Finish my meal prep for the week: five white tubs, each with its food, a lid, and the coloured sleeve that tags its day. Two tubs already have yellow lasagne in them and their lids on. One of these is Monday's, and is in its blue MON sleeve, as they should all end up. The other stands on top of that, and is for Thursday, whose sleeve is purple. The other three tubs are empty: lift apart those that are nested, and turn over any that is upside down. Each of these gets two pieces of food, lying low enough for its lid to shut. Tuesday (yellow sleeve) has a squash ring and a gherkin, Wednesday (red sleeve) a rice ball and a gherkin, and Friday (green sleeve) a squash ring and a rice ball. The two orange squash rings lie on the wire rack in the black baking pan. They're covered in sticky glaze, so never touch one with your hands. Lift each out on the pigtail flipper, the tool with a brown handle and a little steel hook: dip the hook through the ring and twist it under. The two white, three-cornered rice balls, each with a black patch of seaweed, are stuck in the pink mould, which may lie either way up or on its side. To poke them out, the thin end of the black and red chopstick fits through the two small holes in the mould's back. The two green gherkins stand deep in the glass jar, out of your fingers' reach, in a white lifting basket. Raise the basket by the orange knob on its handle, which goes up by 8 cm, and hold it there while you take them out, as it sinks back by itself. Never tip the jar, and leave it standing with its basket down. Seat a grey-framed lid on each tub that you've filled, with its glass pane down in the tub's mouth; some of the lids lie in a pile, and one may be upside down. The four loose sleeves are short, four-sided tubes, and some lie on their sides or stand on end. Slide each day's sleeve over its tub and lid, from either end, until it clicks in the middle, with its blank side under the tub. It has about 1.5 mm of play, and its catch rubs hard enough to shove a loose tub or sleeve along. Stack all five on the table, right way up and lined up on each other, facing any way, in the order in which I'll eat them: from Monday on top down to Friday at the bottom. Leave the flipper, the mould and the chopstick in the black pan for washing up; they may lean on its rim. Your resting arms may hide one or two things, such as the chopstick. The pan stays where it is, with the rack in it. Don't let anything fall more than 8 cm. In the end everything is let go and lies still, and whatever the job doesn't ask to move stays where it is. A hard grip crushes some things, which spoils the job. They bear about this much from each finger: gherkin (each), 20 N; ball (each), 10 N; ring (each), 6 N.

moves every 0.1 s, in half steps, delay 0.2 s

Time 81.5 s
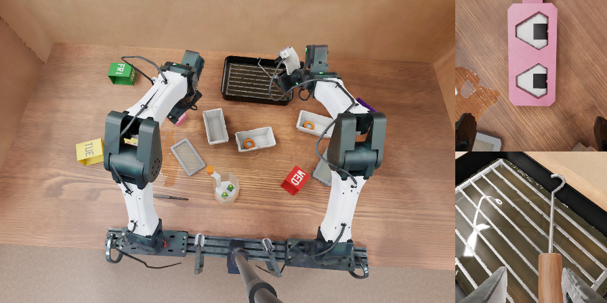C569 R548695394456567560580499560039 L462696363474594522565500576087

R500512498
R500510498
R500512498
R500510498
R500510498
R502510498 L496530500
R502510498 L492554501
R500510498 L489574493
R500510498 L486578481490502503500
R500510498 L486556481492500501500
R502510498 L489544487
R502508498 L491540493
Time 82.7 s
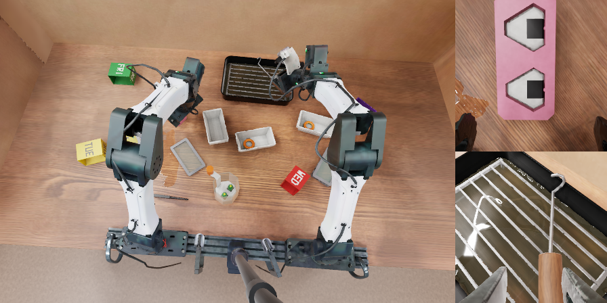C569 R548695394456567560580498560039 L462705364474594523565499576087

R500508498 L491542491
R500508498 L491544487492500503500
R500508498 L491538487494500503500
R500506500 L491530489
L491528489
